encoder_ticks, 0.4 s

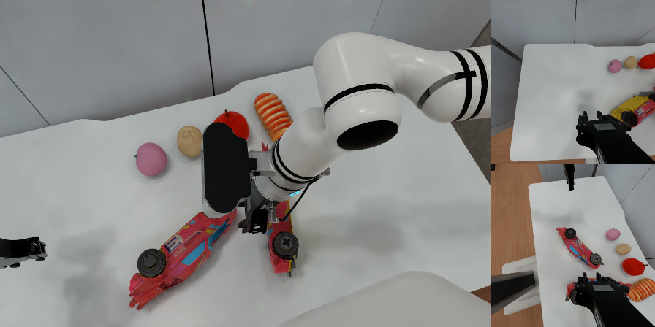R joints 75 83 -138 -97 79 71 3, 313 -5 181, 10 26 -96, 97 -25 4, 30. L joints -34 -54 121 101 -81 -74 -43, 334 322 188, 17 1 -99, 1 -100 0, 31. Camera 122 48 748, 43 -12 -89, -28 -96 0
2903,2996,479,946,2951,2857,2081,30,1660,1435,3430,3200,1123,1201,1562,31

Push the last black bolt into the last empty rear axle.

2880,2963,486,924,2964,2858,2063,31,1660,1435,3430,3200,1123,1201,1562,33
